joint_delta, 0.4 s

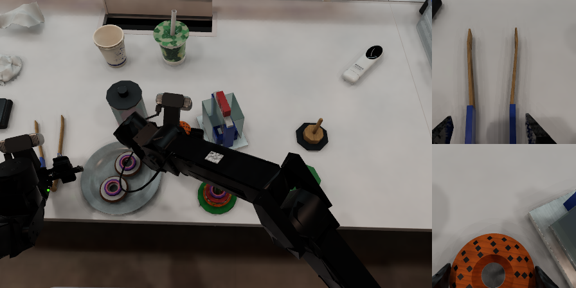R joints 55 139 112 -36 39 54, 412 78 31, 69 -10 -71, -15 -99 0, 63. L joints 5 78 15 31 -8 -6, 327 365 39, 80 23 -56, 27 -96 0, 57. Camera 8 -6 737, 47 -1 -88, 1 -100 2

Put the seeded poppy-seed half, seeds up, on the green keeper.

R536320322470515542496 L500500500500500500499
